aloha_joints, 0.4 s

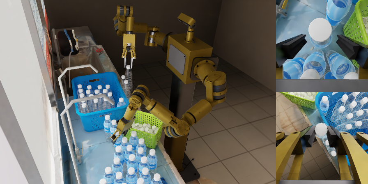R joints 12 82 48 -73 78 124 18, 367 -93 383, 16 27 -95, 87 -50 0, 27. L joints 13 57 -48 -70 -69 102 20, 578 348 154, 17 -33 -93, -89 -46 0, 76. Camera 782 1238 1110, -28 -77 -56, -94 34 0
[0.235, 1.002, -0.829, -1.220, -1.212, 1.783, 0.347, 0.83, 0.201, 1.428, 0.830, -1.272, 1.366, 2.171, 0.308, 0.30]

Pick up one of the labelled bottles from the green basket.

[0.240, 1.001, -0.828, -1.215, -1.212, 1.778, 0.351, 0.47, -0.068, 1.334, 0.738, -1.580, 1.326, 2.025, 0.411, 0.15]
